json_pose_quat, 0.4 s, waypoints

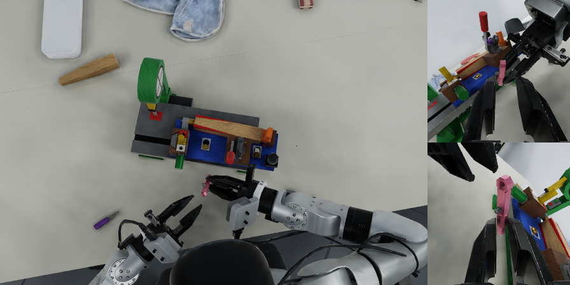R 221 -18 79, 52 82 -23, 71 -27 65, 10. L 185 25 101, 49 -87 4, -77 -46 -44, 19. Camera 81 8 926, 25 -5 -97, -21 -98 0
{"right": {"position": [0.221, -0.018, 0.079], "rotation": [0.082, -0.505, -0.601, -0.614], "gripper": 0.010}, "left": {"position": [0.185, 0.025, 0.101], "rotation": [0.214, 0.505, -0.473, 0.690], "gripper": 0.019}}

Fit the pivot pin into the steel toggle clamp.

{"right": {"rotation": [0.081, -0.506, -0.601, -0.614], "gripper": 0.000}, "left": {"position": [0.182, 0.176, 0.065], "rotation": [0.257, 0.644, -0.485, 0.532], "gripper": 0.020}}
